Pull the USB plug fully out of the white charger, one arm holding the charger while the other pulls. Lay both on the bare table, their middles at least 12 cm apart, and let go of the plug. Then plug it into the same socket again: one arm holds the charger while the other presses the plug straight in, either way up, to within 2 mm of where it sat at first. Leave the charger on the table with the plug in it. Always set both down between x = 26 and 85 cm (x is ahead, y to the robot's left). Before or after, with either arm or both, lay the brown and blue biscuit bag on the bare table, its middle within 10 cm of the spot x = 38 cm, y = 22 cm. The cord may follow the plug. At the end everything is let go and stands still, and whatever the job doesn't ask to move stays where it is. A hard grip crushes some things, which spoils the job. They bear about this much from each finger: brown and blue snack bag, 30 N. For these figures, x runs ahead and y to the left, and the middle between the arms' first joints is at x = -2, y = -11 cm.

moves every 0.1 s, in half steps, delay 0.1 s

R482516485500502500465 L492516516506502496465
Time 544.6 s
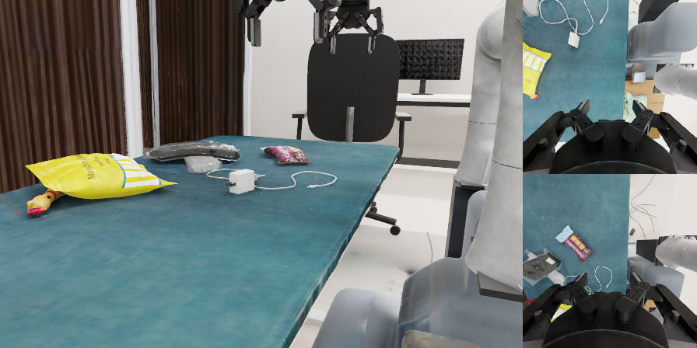C514 R559491523498600498591501458085e668406477 L512494405502600497592497460085e619406363

R464532471497504501465 L483534532514506492465
R446548456497506501468 L475550548520508488468
R436564445496508500477 L471564558524510483478
R432572442494510500486 L468572561524512482488
R430574443494510500495 L465572564524512482500
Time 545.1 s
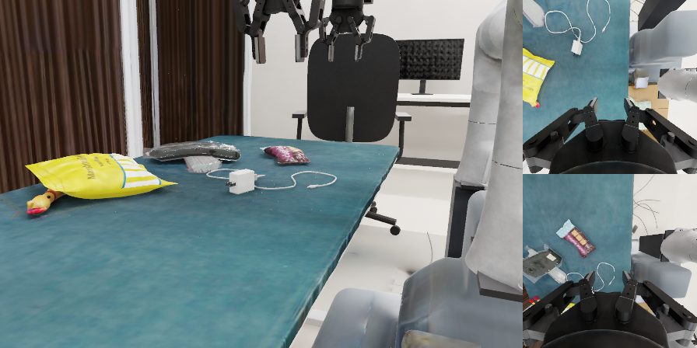C514 R551496517496600497590502456050e663404479 L510500411507600507590497457050e612403364

R431574445494512500500 L462570565524512482500
R431572445494512500500 L462568565524512483500
R431570445494512500500 L460568564524512483500
R429568445494510500500 L460568564524512483500
R427566444494510500500 L458568563524512483500
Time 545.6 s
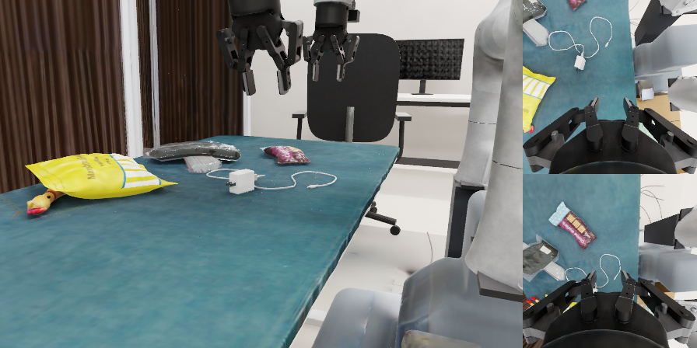C514 R541506508495600495588502452050e652401483 L505510421516597519588495452050e596400368

R425566443494510500500 L458568563524512483500
R424566443493512502500 L456570563524512483500
R424568443493512502500 L456572563523512485500
R424568443494512500500 L455572562523512485500
R423568444494510500500 L456574563523514485500
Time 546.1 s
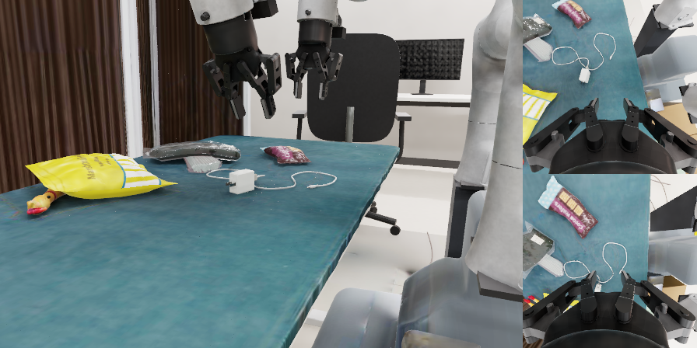C514 R529517498493599493585502447050e637399487 L500521432527590533584495446050e577400378

R422568442494510500500 L456574563523514485500
R420570441493510502500 L459572561524514483500
R420570441491512501500 L461570562524514483500
R422572442491512501500 L463570563526514482500
R422572442492512499500 L463570563526514482500
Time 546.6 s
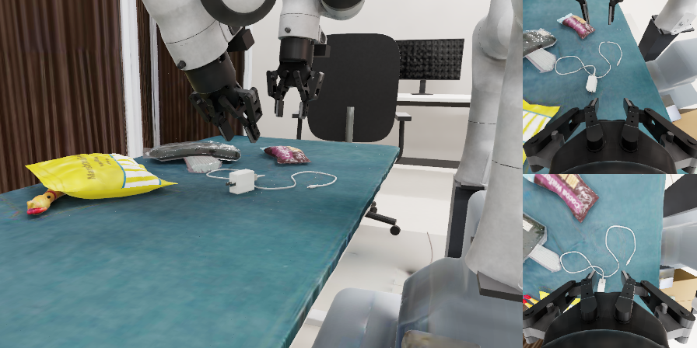C514 R517527488491599491582502443050e621400490 L494533443536583543580496440050e560405389

R422572442494512500500 L463570563526512482500
R440554455494508500500 L470554544520510486500
R444552461496508500500 L471548542520508488500
R448546467497506501500 L474542539520508488500
R450544468497506501500 L476536540520508488500
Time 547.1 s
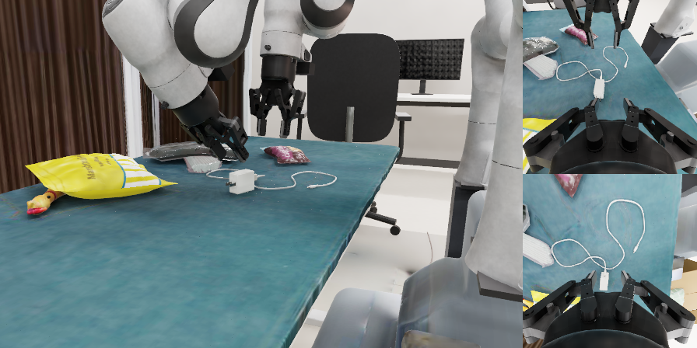C514 R508536480490599488579500439050e607404491 L489542451544575549576497436050e547413396

R461536474 L481530531516506491500
R464534476 L483528528514506491500
R469532480500504500500 L486524525514506492500
R470530482 L487522523514504492500
R472528483 L488520521514504492500
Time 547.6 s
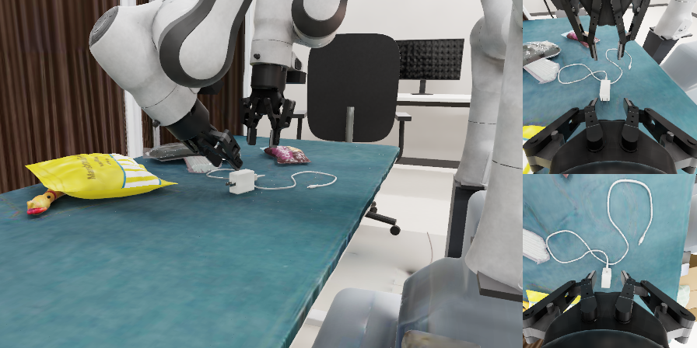C514 R503540476490599487578500438050e600407492 L487546455548570552574498433050e540419399

R476526484499504502500 L490518520512504492500
R475526486 L491518518511504494500
R477524487 L491518518511504494500
R479524488 L493516519511502494500
R482520491 L494512515510502495500
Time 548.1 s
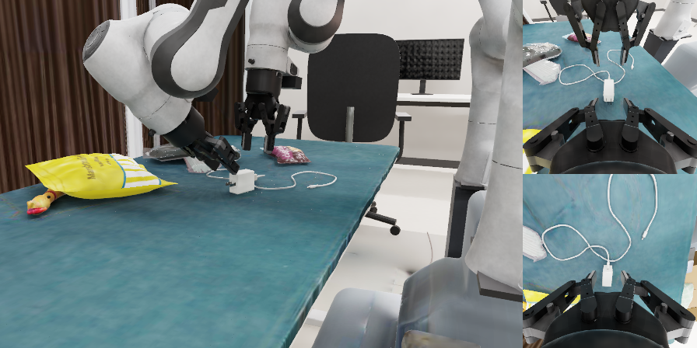C514 R500542474489598486578500437050e597409492 L486549457551568553573499432050e537422400

R485518494 L496510511510502495500
R489514496 L497506507508502497500
R490514498 L498504506508502497500
R492512499 L500502506508502497500
R492512499 L500504504508502497500
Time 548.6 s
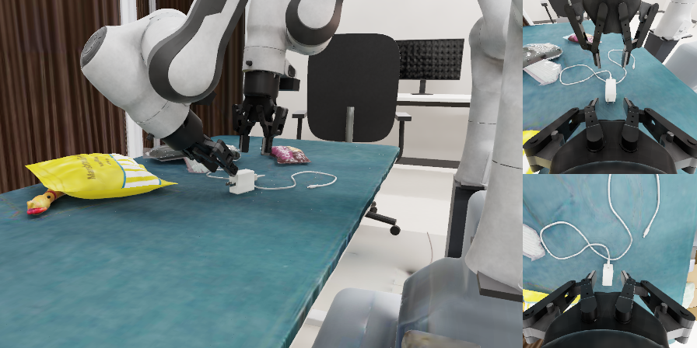C514 R499543474489598486578500437050e596409492 L485549458551567554573499432050e535423401

R492512499 L500504504506500496500
R492512499 L500504504506500496500
R493512497 L500504504506500496500
R493512497 L500504504506500496500
R494510498 L500504504506500496500
R496506499 L500504504506500496500
R496504499 L499504504
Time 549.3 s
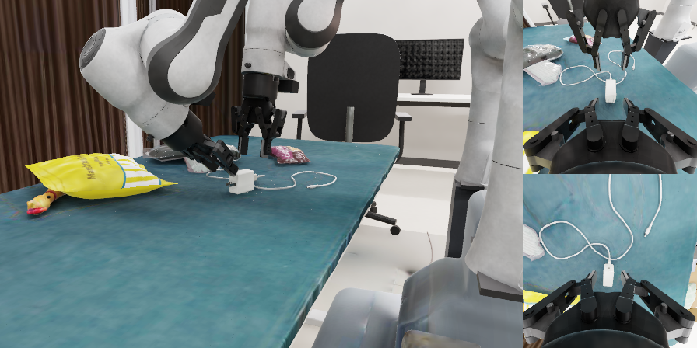C514 R499544473489598486577500437050e595410492 L485550458552566555573499432050e535424400

L499502504
hold
hold
hold
hold
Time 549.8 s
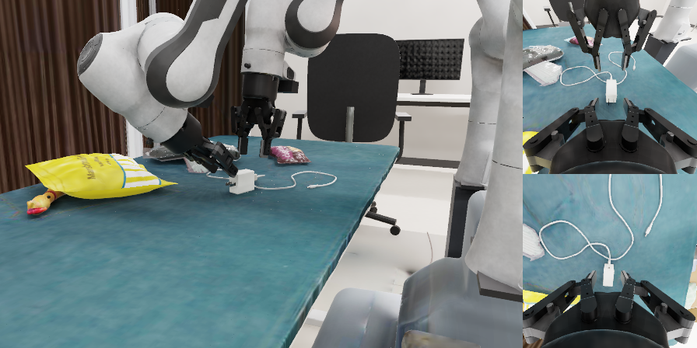C514 R498544473489598487577500437050e595410492 L485550459552565556573499432050e534425400

hold
hold
hold
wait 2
R503514503504504495500 L511512511
R505530504510506491500 L522524521
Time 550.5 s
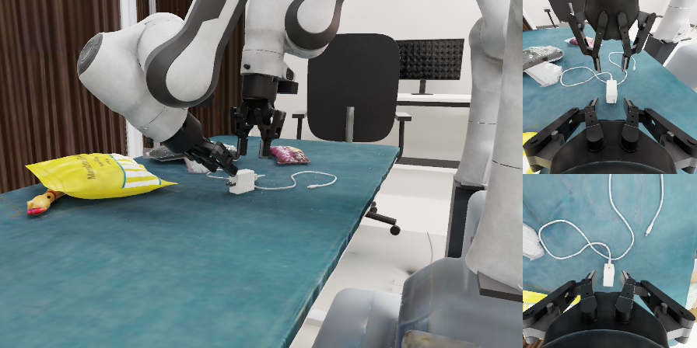C514 R498545473489599487577500436050e594411492 L485550459552564556573500432050e534425400

R505540504513506488500 L530532529
R506544502514506486500 L532536529
R506540502511506487500 L527536523
R505526504507504488500 L520528514496500505500
R504518506506504490500 L515524510495500507500
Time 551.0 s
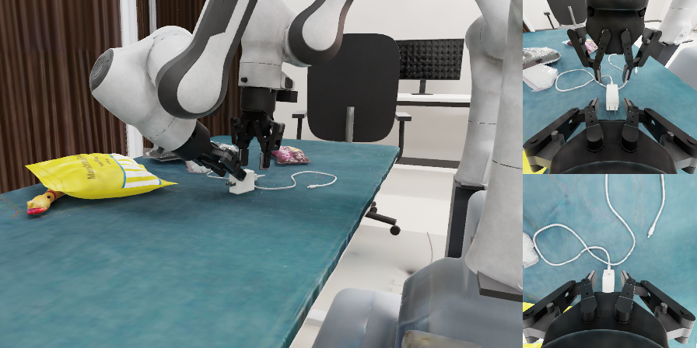C514 R499552473493600495575502434050e589413490 L490554464554562557573499431050e533427402

R505512508506502490500 L514520508495500507500
R505512508506502490500 L514520508495500507500
R508512507506502490500 L516522508495500507500
R508514507506502490500 L516522508495498507500
R509514505508504490500 L518524509495498507500
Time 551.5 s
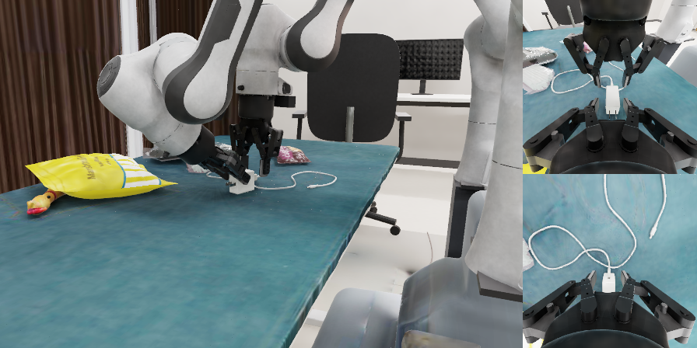C514 R499555474496600498574501433050e587415489 L491556466555562556572500431050e532428403

R507510505505502491500 L515520506493498506500
R505504504505502493500 L510516502493500506500
R505500504502500494500 L507512498493500506500
R506496507502500494500 L503510497493498506500
R506496507502500494500 L503508497495498507500
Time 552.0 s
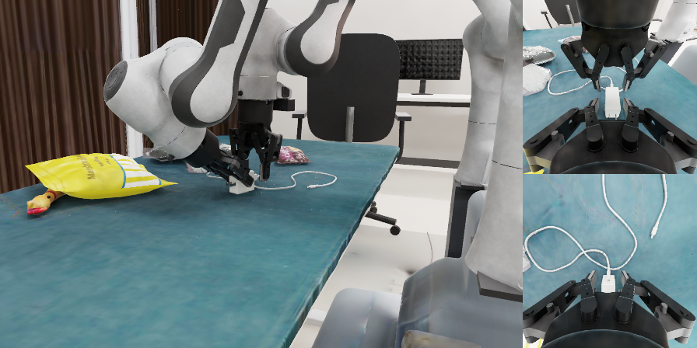C514 R499557474497600499573502432050e586416488 L493557467554562556572500431050e532428404

R508496507502500494500 L503508497495498507500
R508496507502500494500 L503508497496498505500
R508496507502500494500 L505508498494498504500
R509496505502500494500 L506508496494498504500
R509496505502500494500 L506508496494500504500
R507496505 L506508496494500504500
R505496504 L506508496494498504500
R505496504 L506508496494498504500
R504496501 L506508496494500504500
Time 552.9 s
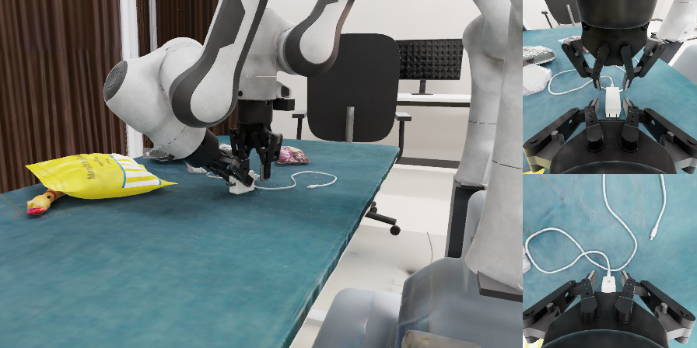C514 R499557474499600500573501432050e586416488 L493557467554562557572500431050e532428404

R504496501 L506508496494500504500
R504496501 L506508496494498504500
R504496501 L506508496494498504500
R504496501 L506508496494498504500
R504496501 L506508496494500504500
R502496501 L506508496494498504500
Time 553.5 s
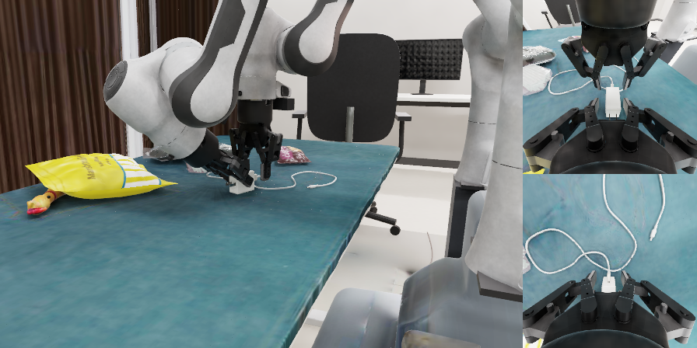C514 R499557474499600500574501432050e586416488 L493557467554562557572500431050e532428404

R502496501 L505508498494500504500
L503506497496500505500
L503506497496500505500
L503506497496500505500
L503506497496500505500
L503504497496500505500
L503504497496500505500
L505502498
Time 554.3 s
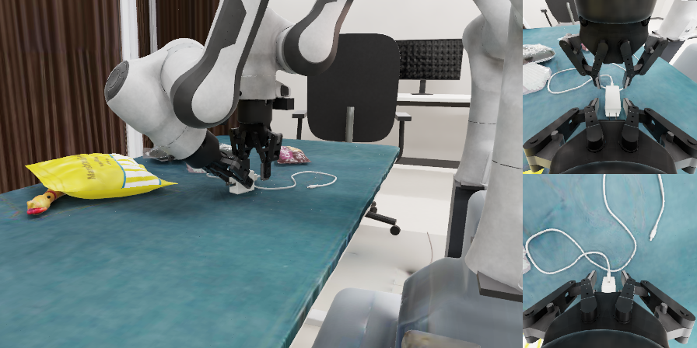C514 R499556474500600500574500432050e586416488 L493558467553563556572500431050e532428404

L505502498
L503500497
L503498497
L503498497
L503496497
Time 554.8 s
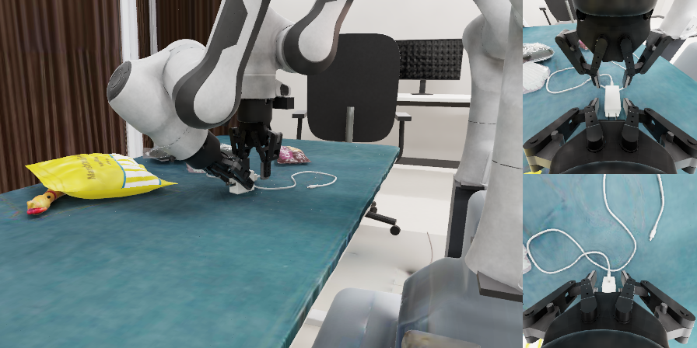C514 R499556474500600500574501432050e586416488 L493559467553564556572500431050e533428405

L503496497
L503496497
R502502501500500500460 L501496496497500501460
R502502501500500500460 L501496496497500501460
R502502501500500500460 L501496496497500501460
R502502501498500499461 L501496496497500501463
R504502501498500499470 L501496496497500501473
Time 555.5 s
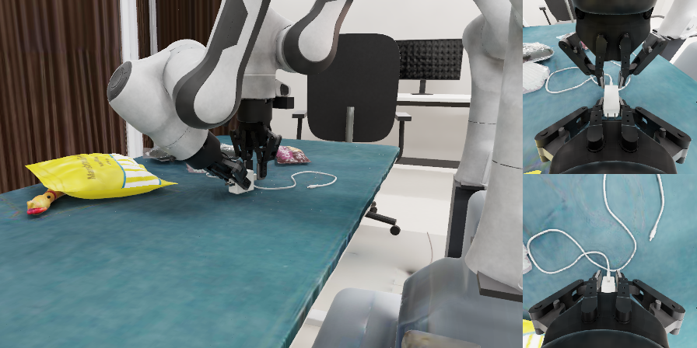C514 R499556475500600501573501432021e586416488 L493559467553564556572500431026e533428405

R504502501498500499479 L501496496497500501475
R502500501500500500488 L501496496497500501475
R503502499498500499494 L501496496499500502475
R503502499498500499494 L501496496
R503502499498500499494 L501496496
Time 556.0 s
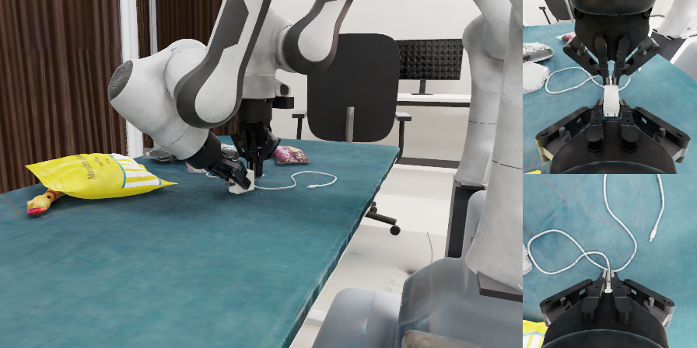C514 R499556475500600501573501432007e586416488 L493559467553564555572500431026e533428405

R509502504 L501496496
R513502510 L501496496
R519502516 L501496496
R524502522 L500496496
R529502531 L497496497
R533502536 L493498495
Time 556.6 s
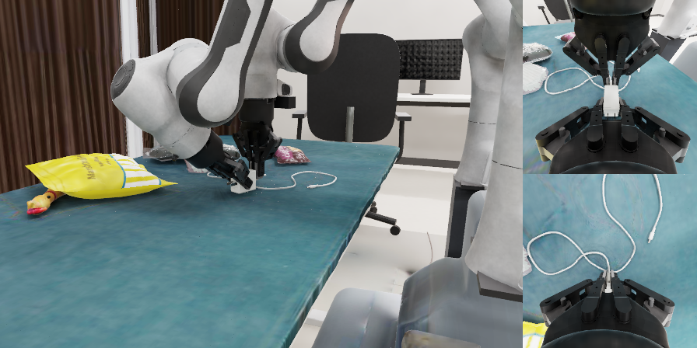C514 R501556475500600501573500432007e587415489 L494559468553565555572500431026e534427405

R538504545 L491498495
R544504552 L490500492
R550506560 L487502489
R549506562 L489502489
R536500557
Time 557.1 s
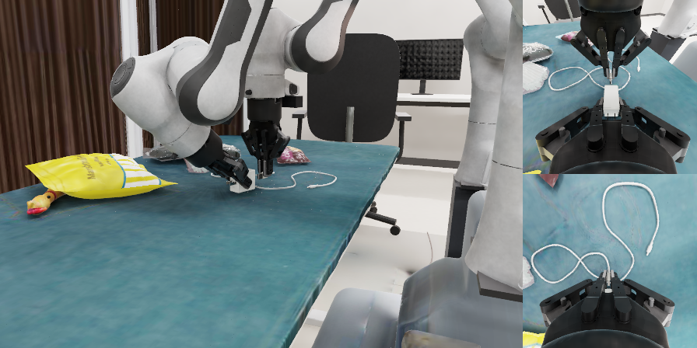C514 R507556483502600502573499431007e589413490 L493558466552565555573500431026e534427405

R526498549498498506494 L504500506
R521496540497498507494 L505500508
R515500534495498507494 L505500508
R513502528495498507494 L505500508
R508506523496498505494 L505500508
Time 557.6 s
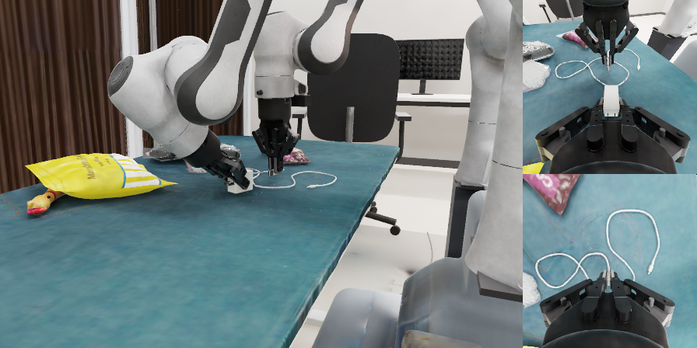C514 R512556491503600502573499431007e592412493 L492558466552566555573500432026e534427405

R504506517496498505494 L505500508
R500508511495498507494 L506500507
R497512507497498507494 L502502505
R496516505497498507494
R496520505496498505494
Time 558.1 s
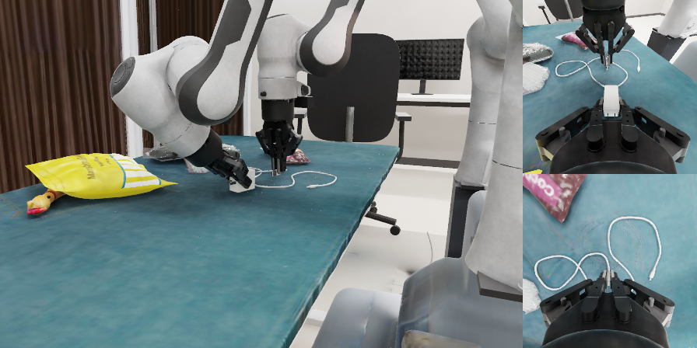C514 R513557493502600502573499431007e592411494 L493558467552565555572500431026e534427405

R493518502496498505494
R490516503496498505494
R489516502496498505494
R489516502498498506494
R489516502498498506494
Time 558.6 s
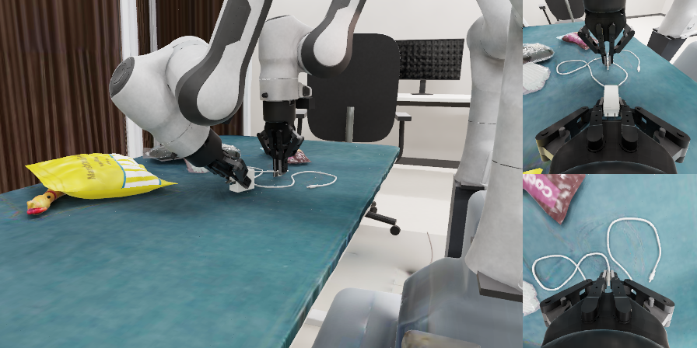C514 R514558494503600502573499431007e592412494 L493558467552565555573500431026e534427404

R489514502497498507494
R489514500496498505494
R489514500496498505494
R489514500496498505494
R489514500496498505494
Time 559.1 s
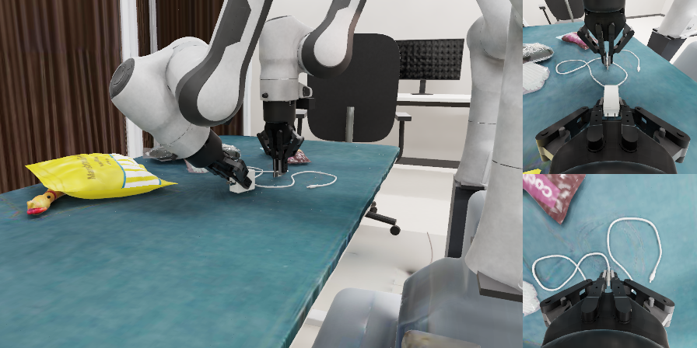C514 R514558494502600502573499431007e592412494 L494558467552565555572500431026e534427404

R489514500496498505494
R489514500496498505494
R489514500496498505494
R491514501
R494510500
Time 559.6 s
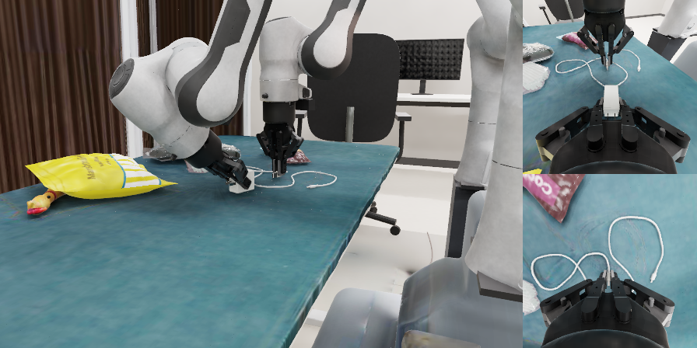C514 R513559494501600501573500432007e592412494 L493559467552565555572501431026e533427404

R496506499
R497500497
R498498495
R498498495
R498498495
R498498495
R497498497
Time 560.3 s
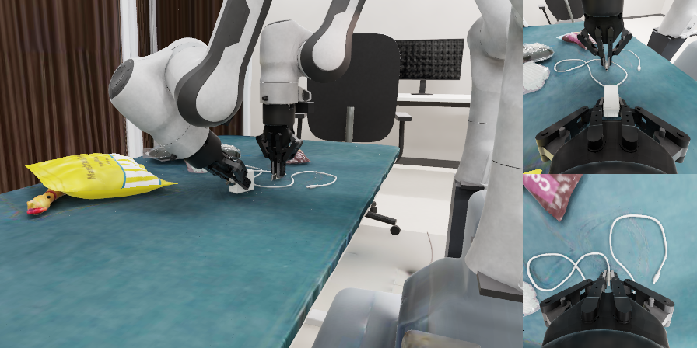C514 R513560494500600500573500432007e591413495 L493559467552565555572500431026e533427405

hold
hold
hold
R497498501500500500534 L501498498498500499525
R497498501500500500534 L501498498498500499525
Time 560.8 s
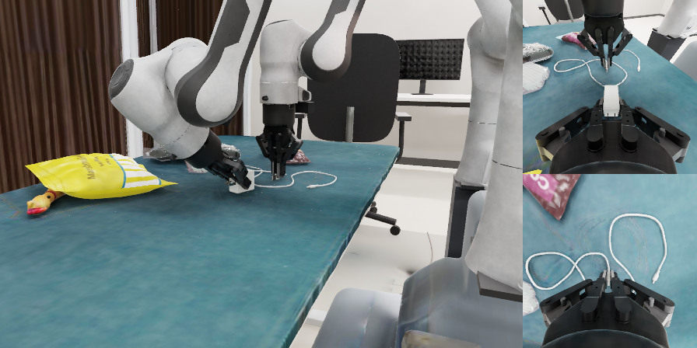C514 R513560494500600500573500432008e591413495 L493559467553565555572500431026e533427405

R497498501500500500531 L500498500498498499525
R498498499500500500523 L498498499498498499517
R498498499500500500515 L501500498498498499508
R498498499500500500507
hold
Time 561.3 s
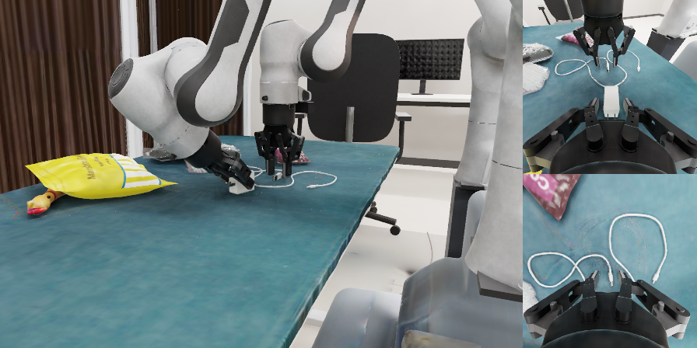C514 R513560494500600500573500432040e591413495 L493558467553565555572500431051e533427405

hold
hold
hold
hold
hold
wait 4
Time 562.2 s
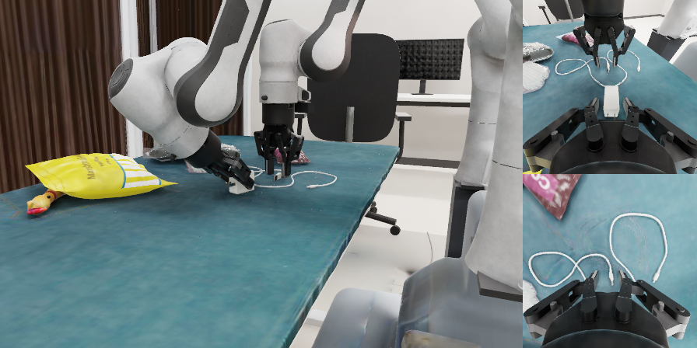C514 R513560494500600500573500432040e591413495 L493558467553565555572500431051e533427405

hold
R500500500500500500460 L500500500500500500460
R500500500500500500460 L500500500500500500460
R500500500500500500463 L500500500500500500460
R500500500500500500472 L500500500500500500463
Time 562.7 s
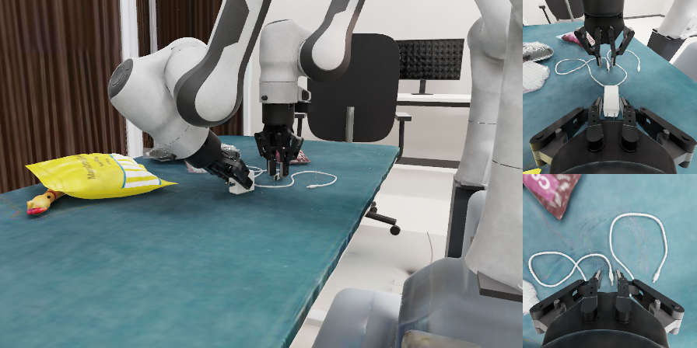C514 R513560494500600500573500432019e591413495 L493558467553565555573500431028e533427405

R500500500500500500481 L500500500500500500473
R501500498500500500490 L500500500500500500475
R501500498500500500493 L500500500500500500475
R501500498500500500493 L500500500500500500475
R500500500500500500493
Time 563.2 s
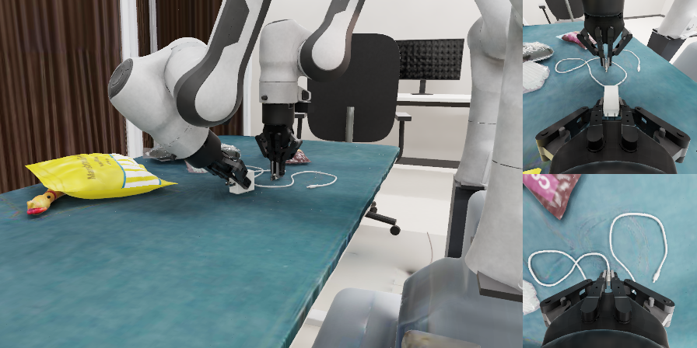C514 R513560494500600500573500432007e591413495 L493558467553565555573500431026e533427405

hold
R494488487496500505493
R487476473490500509493
R478476453483500517493
R471478442476500523493
R482484457482500519493
R486492465489500513493
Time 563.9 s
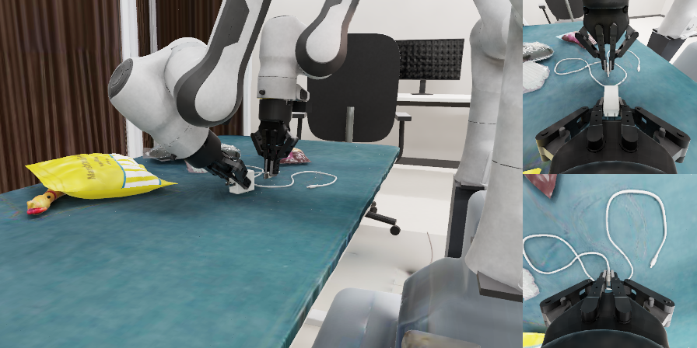C514 R508557486492599490573499432007e591412495 L493558467553565555573500431026e533427404

R485498473495500509493
R482500469497500507493
R479504471498498506493
R478506474
R478508479
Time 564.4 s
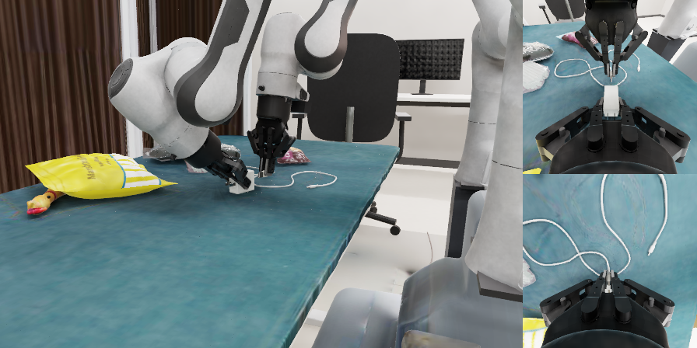C514 R505556481488598486574499432007e591412496 L493558467553565555573500431026e533427404

R482508485
R484508485
R486508486
R484506485
R484506485
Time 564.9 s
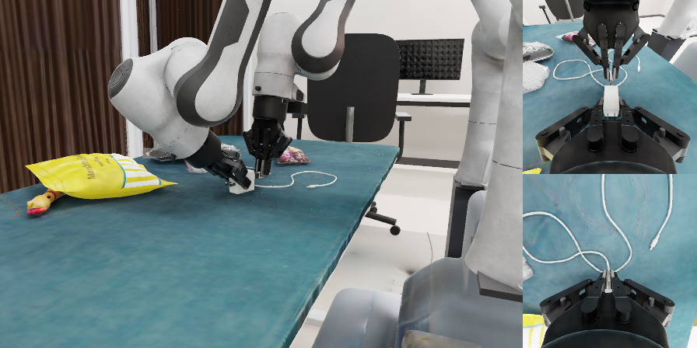C514 R503556478487598485574499433007e590413495 L493558467553565555573500431026e533427404

R484506485
R486508486
R488508491
R491508495
R493506497
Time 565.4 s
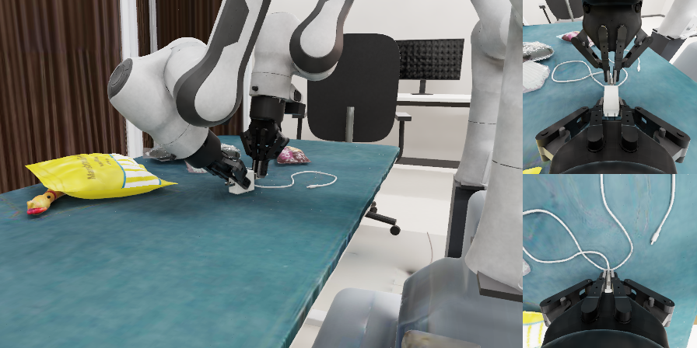C514 R502556476487598484574499433007e589414495 L493558466553565555573499431026e533427404

R493506497
R494504498
R494504498
R494504498
R494504498
R494504498
R494504498
R494504498
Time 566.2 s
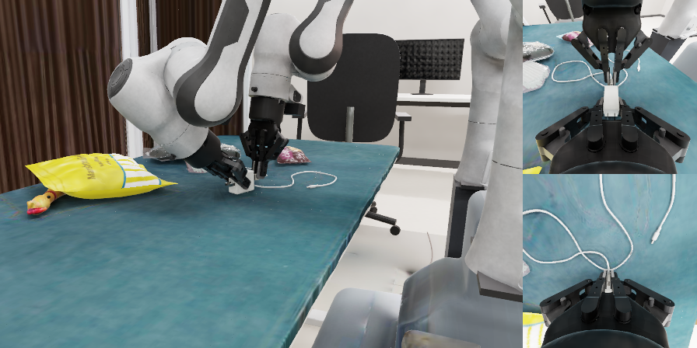C514 R501556476487598485573499432007e588414495 L493558466553565555573499431026e533427404

R496502499
hold
hold
hold
R495500496
R490500487
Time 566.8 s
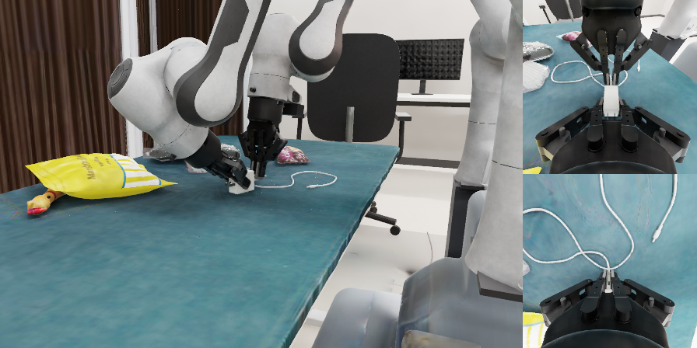C514 R501556475487598485573500432007e588415494 L493558466553565555573499431026e533427404

R482500480
R476500474
R475500471
R473500470501500498493 L503500503
R476500474 L505500504
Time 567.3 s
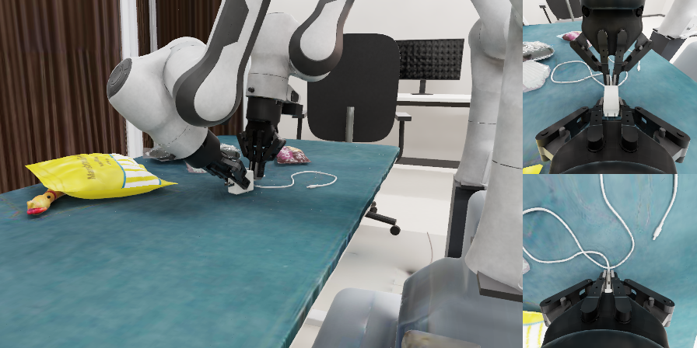C514 R500556474487598487573500432007e588415493 L493558466552565555573500431026e533427404

R481498478504500495494 L505500504
R483498478504498495494 L505500504
R483498478504498495494 L505500504
R483498478504498495494 L505500504
R483498478504498495494 L505500504
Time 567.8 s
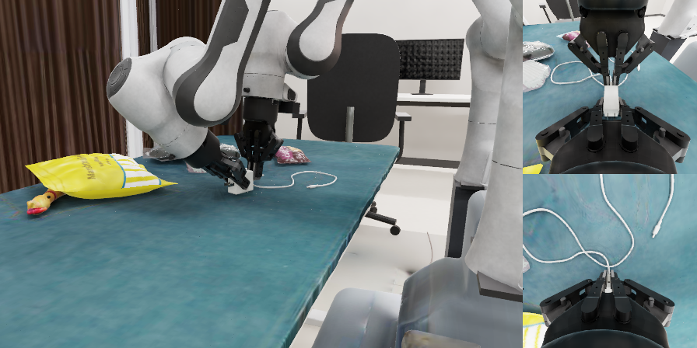C514 R499556474491599490573500432007e587415491 L492558466552565555573500431026e533427404

R483498478504498495494 L507500505
R483498478504498495494 L507500505
R482498480 L505500504
R484496481503498497494 L507500505
R487498484500498500494 L507500505
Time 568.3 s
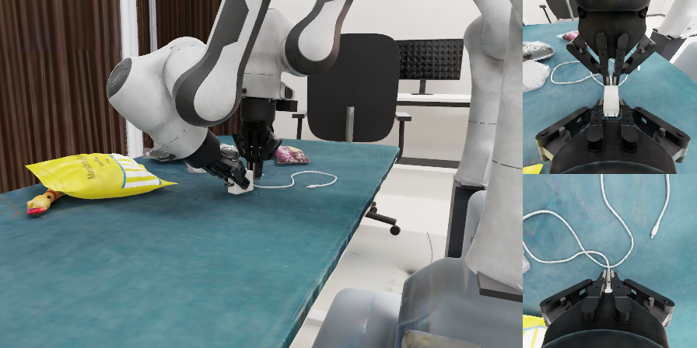C514 R499556474494600494573500432007e587415490 L492558466552565555573500431026e533427404

R491498490497498503494 L507500505
R496498494494498504494 L507500505
R499498497493498506494 L507500505
R504500501491498507494 L507500505
R503500503491498507494 L505500504
R503500503493498508494 L505500504
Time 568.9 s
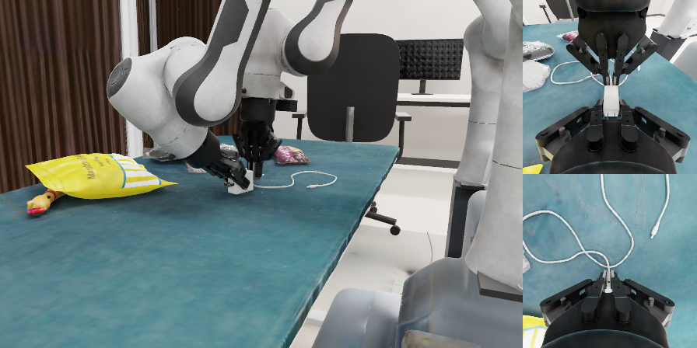C514 R499556474493600493573500432007e587415490 L492558466552565555573500431026e533427404

R504500501493500506494 L505500504
R504498501494500504494 L505500504
R504498501494498504494 L505500504
R504498501496498505494 L506500502
R502498501496498505494 L504500501
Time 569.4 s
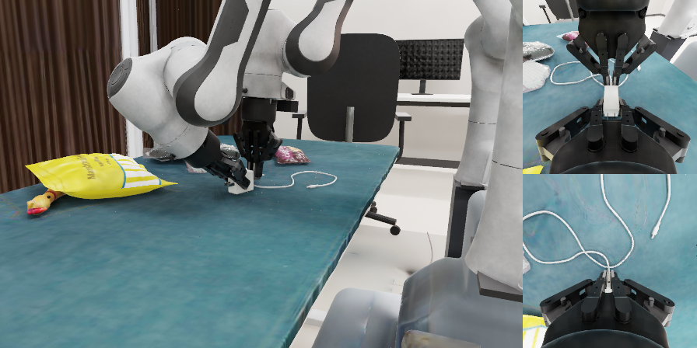C514 R499556474493599492573500431007e587415490 L493558467552565555573500431026e533427405

R503498499496498505494 L504500501
R503498499496498505494 L504500501
R503498499496498505494 L504500501
R503498499496498505494
R503498499496498505494
R503498499496498505494
R503498499496498505494
R503498499496498505494
R503498499496498505540 L504500501500500500525
R503498499496498505540 L504498501500500500525
R503498499494498504540 L503498499500500500525
R506498500496498500540 L492498493500498500517
R511482504496500499540 L468478471499496502508
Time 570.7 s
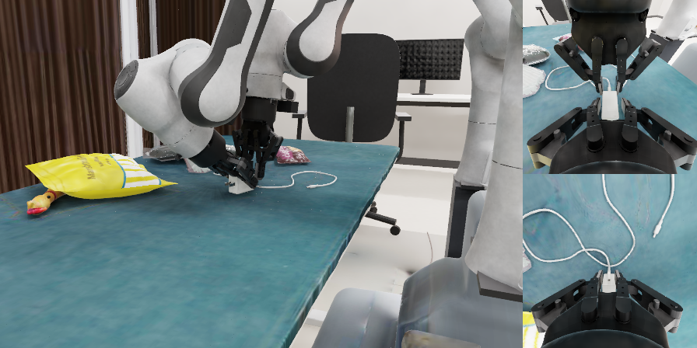C514 R499556474491599491573501432033e587415490 L496559469555564554571499429051e534427405

R512466507498500499540 L452458453
R515448510498500499540 L440438438499494502500
R520432514498498499535 L433420425499494502500
R530426522499494497527 L435418413497490503500
R537426532500492494518 L444422406494488504500
